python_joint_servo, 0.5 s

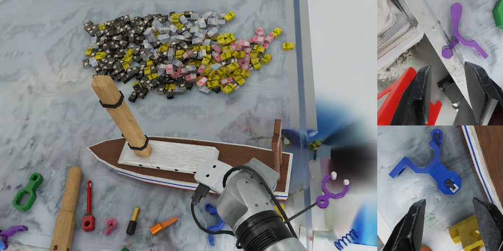R joints -27 -20 32 8 -24 55 56, 258 -111 47, 13 24 -96, 87 -48 0, 45. L joints -5 31 47 9 -65 76 45, 161 382 59, 18 26 -95, 82 -57 0, 30. Camera 0 -198 717, 53 25 -81, 14 -97 -21
right.servo_j([-0.472, -0.356, 0.556, 0.145, -0.424, 0.963, 0.982])
right.gripper.move(0.045)
left.servo_j([-0.082, 0.542, 0.816, 0.159, -1.132, 1.334, 0.786])
left.gripper.move(0.030)

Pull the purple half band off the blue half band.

right.servo_j([-0.477, -0.323, 0.543, 0.237, -0.416, 0.904, 0.939])
left.servo_j([-0.081, 0.543, 0.814, 0.157, -1.133, 1.334, 0.786])
left.gripper.move(0.031)
